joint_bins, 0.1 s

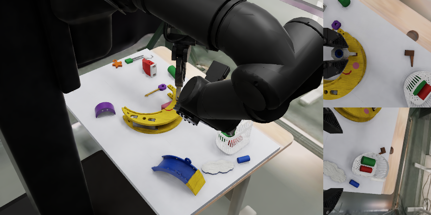R joints -46 -86 115 -135 -69 -6 -42, 242 -262 176, 55 15 -82, 26 -97 -1, 108. L joints -62 13 -90 -80 118 69 57, 320 -7 145, 1 0 -100, -79 -62 -1, 27. Camera -320 -720 898, 45 58 -68, 79 -61 0

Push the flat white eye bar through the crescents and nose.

128 128 128 128 128 128 128 255 128 128 128 128 128 128 128 0
